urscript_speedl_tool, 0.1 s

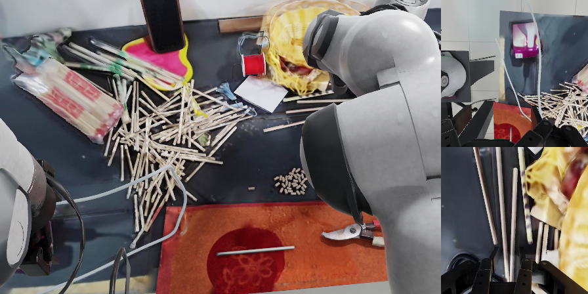R 298 1015 570, -1 100 0, -8 0 100, 36. L -244 754 205, 0 100 0, -9 0 100, 88. Camera 1027, 0 91 41, 100 0 0

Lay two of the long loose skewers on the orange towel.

speedl(in_tool([0.000, 0.000, -0.004, 0.00, 0.00, 0.00]), a=5) # right
rq_move(151) # right
speedl(in_tool([0.000, 0.000, 0.000, 0.00, 0.00, 0.00]), a=5) # left
rq_move(0) # left
